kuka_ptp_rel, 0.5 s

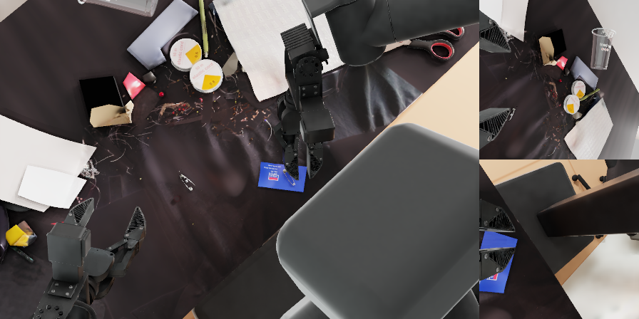R joints -49 -51 85 -103 0 -16 73, 193 -89 51, -55 30 -78, 48 88 0, 21. L joints 33 28 15 -149 -3 54 -54, 317 207 164, 50 -55 -67, -74 -67 0, 72. Camera 138 91 1028, 14 -11 -98, -60 -80 0

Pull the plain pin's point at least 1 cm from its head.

R: PTP_REL {A1 4.04, A2 -6.49, A3 -1.51, A4 -1.86, A5 -4.96, A6 2.63, A7 -7.18}
R: GRIP(22.5)
L: PTP_REL {A1 -0.76, A2 4.27, A3 -10.98, A4 0.35, A5 -3.23, A6 -2.38, A7 2.42}
L: GRIP(60.3)
